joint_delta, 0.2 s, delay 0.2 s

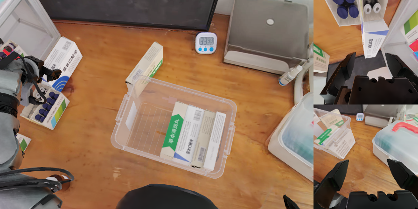R joints 11 -36 -66 -49 15 75 84, 172 -269 190, 72 36 -59, 40 -92 -8, 82. L joints -88 80 -91 48 108 -33 33, 353 398 121, 56 7 -82, 17 97 20, 66. Camera 111 31 722, 32 8 -94, 23 -97 0

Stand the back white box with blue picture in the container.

L507498496509498508499501
